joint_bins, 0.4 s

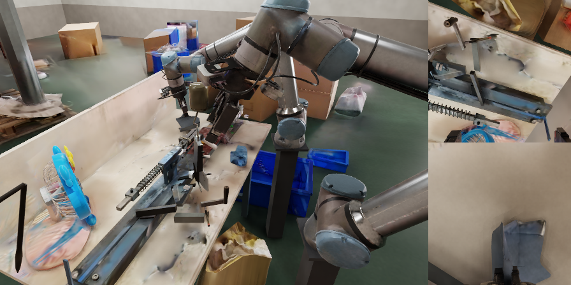R joints 75 -73 102 -111 -101 -212, 533 -367 119, -18 -15 -97, 32 -94 9, 9. L joints 71 -126 112 -103 -82 -16, 376 361 414, 47 -1 -88, 0 100 -1, 87. Camera 350 918 717, 2 -86 -51, -100 -3 1

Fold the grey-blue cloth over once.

120 131 124 128 127 120 0 128 128 128 128 128 128 254
